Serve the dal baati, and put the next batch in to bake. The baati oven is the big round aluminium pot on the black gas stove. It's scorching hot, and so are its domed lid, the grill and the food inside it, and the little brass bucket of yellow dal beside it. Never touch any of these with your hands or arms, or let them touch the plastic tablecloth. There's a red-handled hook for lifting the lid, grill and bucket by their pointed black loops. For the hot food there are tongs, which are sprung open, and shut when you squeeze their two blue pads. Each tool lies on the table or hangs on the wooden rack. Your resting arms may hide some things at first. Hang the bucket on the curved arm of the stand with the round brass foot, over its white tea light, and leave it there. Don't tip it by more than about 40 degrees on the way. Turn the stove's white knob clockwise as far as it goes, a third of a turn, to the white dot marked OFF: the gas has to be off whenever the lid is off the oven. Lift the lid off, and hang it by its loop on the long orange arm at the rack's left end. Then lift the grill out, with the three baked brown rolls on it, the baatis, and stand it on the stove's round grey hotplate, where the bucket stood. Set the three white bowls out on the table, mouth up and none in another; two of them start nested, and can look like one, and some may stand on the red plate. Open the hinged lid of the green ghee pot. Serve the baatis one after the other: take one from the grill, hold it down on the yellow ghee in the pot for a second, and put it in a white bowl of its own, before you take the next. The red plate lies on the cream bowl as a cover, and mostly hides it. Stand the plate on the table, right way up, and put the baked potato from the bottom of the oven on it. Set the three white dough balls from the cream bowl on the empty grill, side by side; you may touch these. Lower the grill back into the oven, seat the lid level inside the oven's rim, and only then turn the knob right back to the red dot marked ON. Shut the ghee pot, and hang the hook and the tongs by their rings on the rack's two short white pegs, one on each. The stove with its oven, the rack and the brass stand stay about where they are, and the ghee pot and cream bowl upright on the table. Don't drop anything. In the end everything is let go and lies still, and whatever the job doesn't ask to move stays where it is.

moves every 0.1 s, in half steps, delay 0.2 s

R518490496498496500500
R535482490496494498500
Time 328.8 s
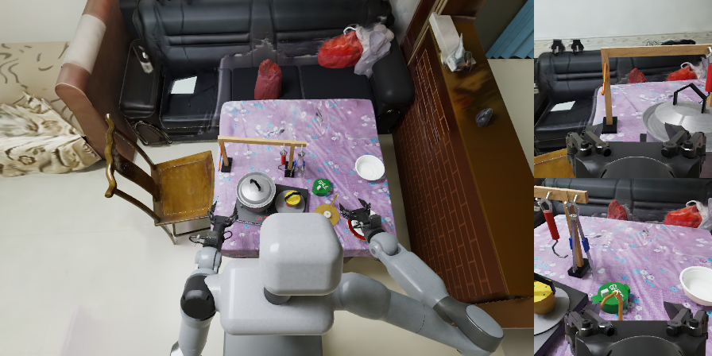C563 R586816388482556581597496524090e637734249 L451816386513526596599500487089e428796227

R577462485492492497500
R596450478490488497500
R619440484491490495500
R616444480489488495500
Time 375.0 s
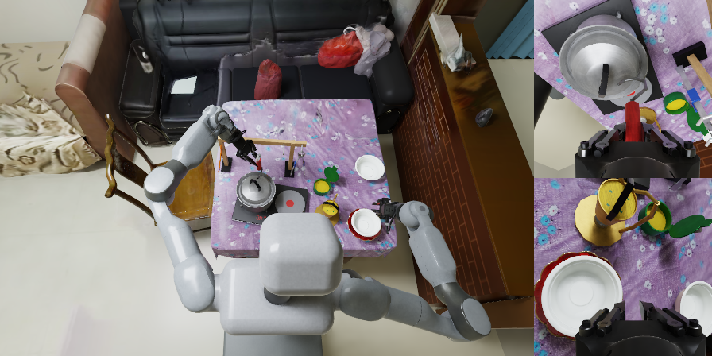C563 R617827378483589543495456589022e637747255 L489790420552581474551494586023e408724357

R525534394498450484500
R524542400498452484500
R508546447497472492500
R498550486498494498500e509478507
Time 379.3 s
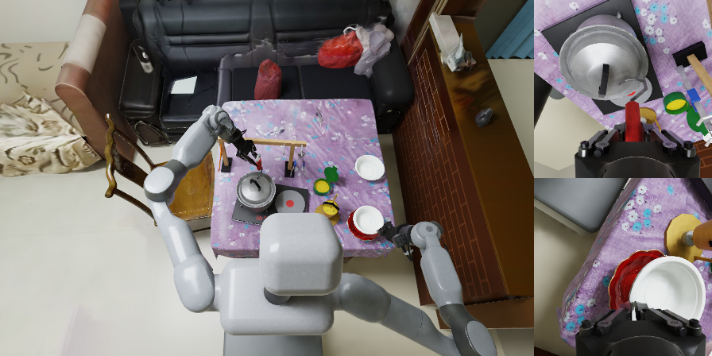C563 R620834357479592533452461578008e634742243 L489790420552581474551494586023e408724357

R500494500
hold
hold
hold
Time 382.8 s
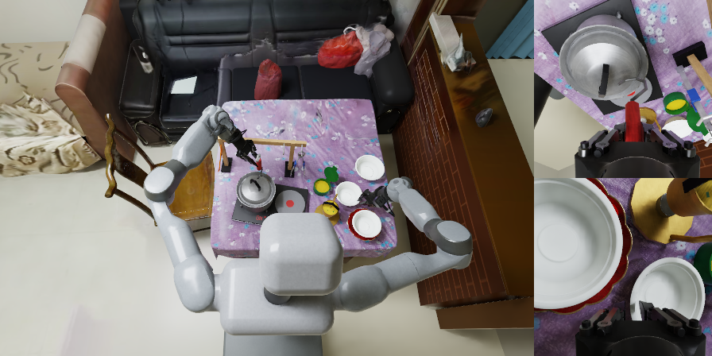C563 R611854401474594522431466564022e638728307 L489790420552581474551494586022e408724357

R528428464511506509507
R532428446516506512500
R538448419516508514500
R537460409518510516500
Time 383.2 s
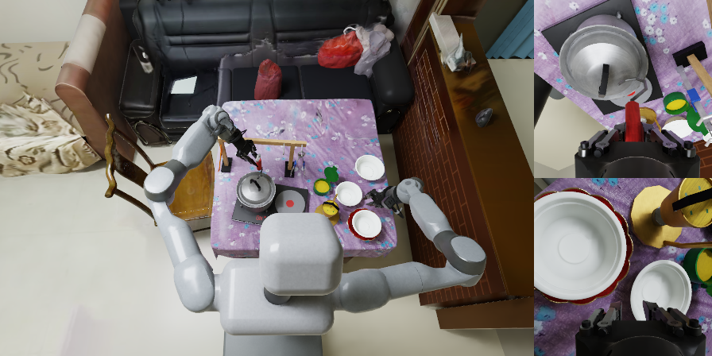C563 R616839391469591528434458562032e641731286 L489790420552581474551494586022e408724357

R533478405516510516500
R532486412514510514500
R526494418511510511500
R530504414509508509500
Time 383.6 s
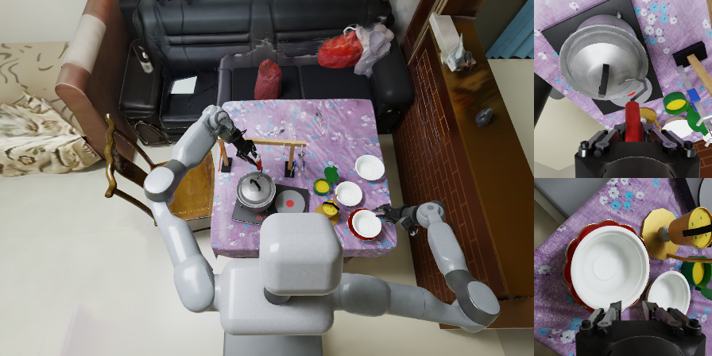C563 R621835376462584539441445559032e641733264 L489790420552581474551494586022e408724357

R525514408509506511500e483450440
R530528402509508511500
R527532422509508509500
R522532445507508507500e494478487
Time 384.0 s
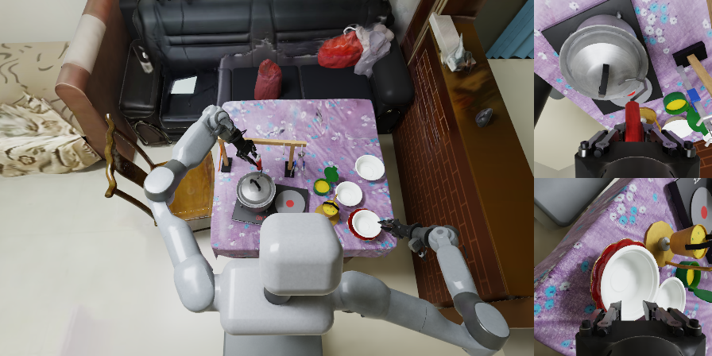C563 R624836361456576548448435556032e638728251 L489790420552581474551494586022e408724357

R509514477504504503500e501478506
R504514481
hold
R500498504
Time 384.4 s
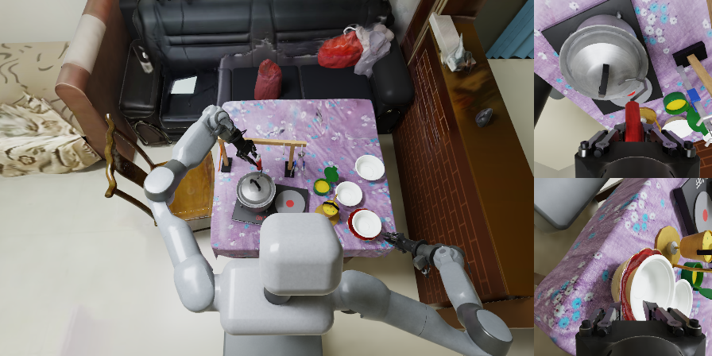C563 R627840353456573551452432555032e636725247 L489790420552581474551494586022e408724357

R502498504
R502498504
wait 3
R493512509
R486526518
R476534521
R477534523e517494554
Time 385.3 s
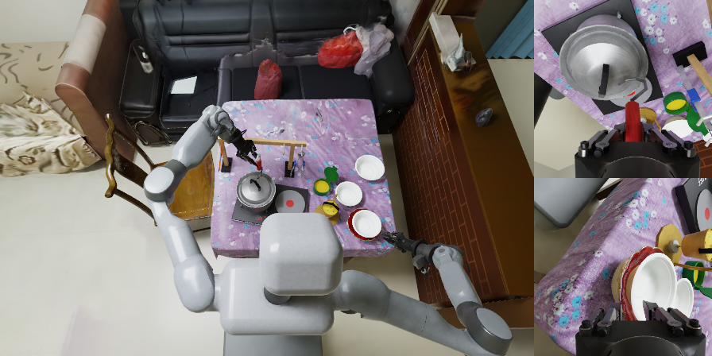C563 R626843356456573552451432555032e638725251 L489790420552581474551494586022e408724357

R478530521e514490553
R479532511
R489518505498498502468
R494508499498500502468
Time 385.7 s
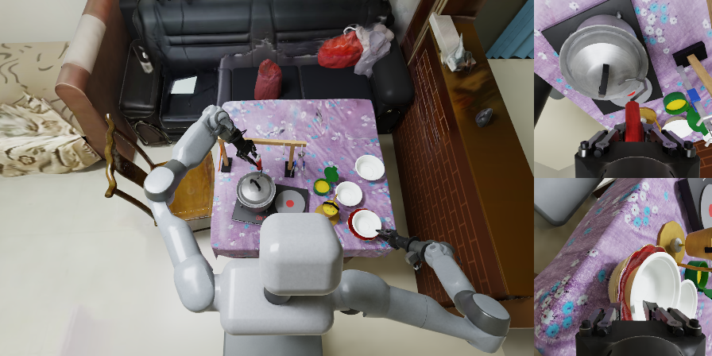C563 R623848360456573552451432555032e640725258 L489790420552581474551494586022e408724357

R500502496500500500480
R500502496500500500494
R500502496498500500494
R500502496498500500494
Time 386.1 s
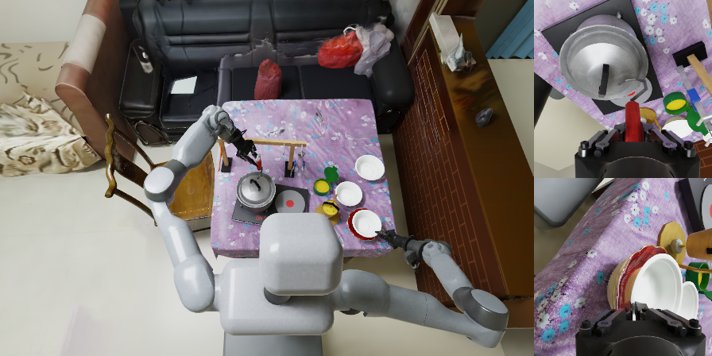C563 R622848361455573552452431554007e640725260 L489790420552581474551494586022e408724357

R500502496
R500502496
R500502496
R500502496
R500502496
R500502496
R500502496
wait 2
R502488498
R502474498
R503454506
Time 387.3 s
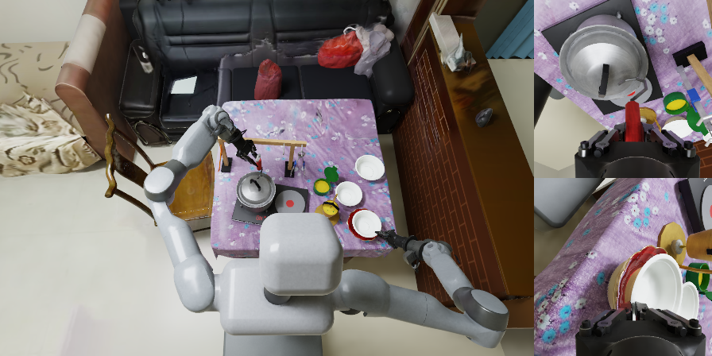C563 R622848359455574551452432555007e640725258 L489790420552581474551494586022e408724357

R501442510
R501444512
R503452512e494474487
R501470512e498478498
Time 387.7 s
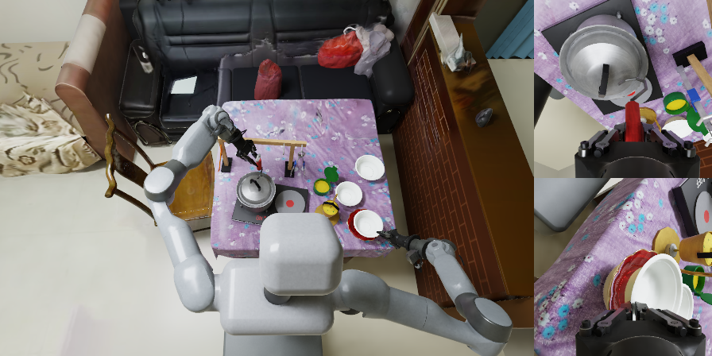C563 R622840359455574550451433556007e638723254 L489790420552581474551494586022e408724357

R500488504
R500494504
R501494508
R501494508
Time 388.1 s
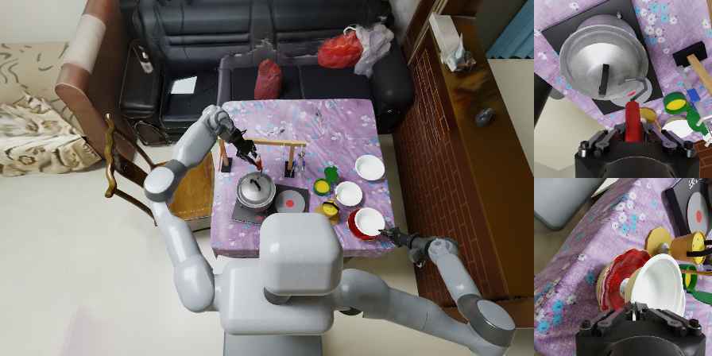C563 R622837359455574551451432555007e638721252 L489790420552581474551494586022e408724357

R501494508
R501494508
R501494508
R501494508
R501496506
R500496504
R500498504
hold
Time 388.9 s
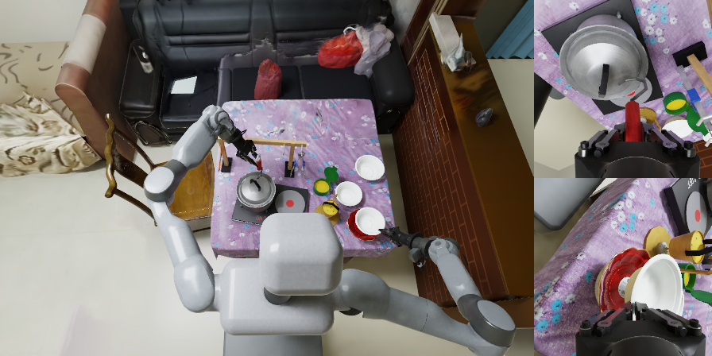C563 R623837360456573551452432556007e638721254 L489790420552581474551494586022e408724357

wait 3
R508500517500504500494
R518498532502506500494
R531498559502508498494
R542498578502512498495
R548498599502516498495
R553500608502518498494
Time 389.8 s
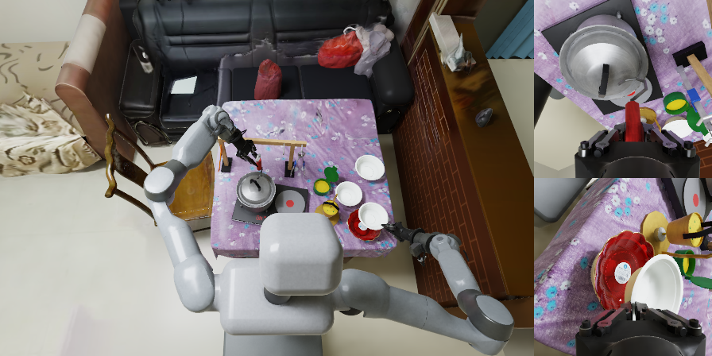C563 R629836370460573555456432558007e640723259 L489790420552581474551494586022e408724357

R549524609504516498495
R545550601504516498495
R528578567500512500495
R517590538498508500495
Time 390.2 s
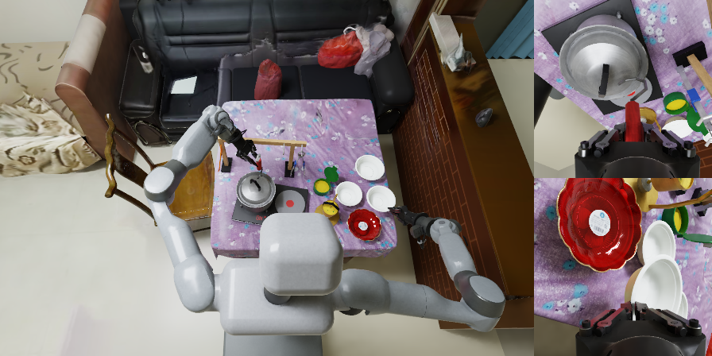C563 R641840391469572562463431562007e642728273 L489790420552581474551494586022e408724357

R509582511
R500564500
R498544498
R498532496
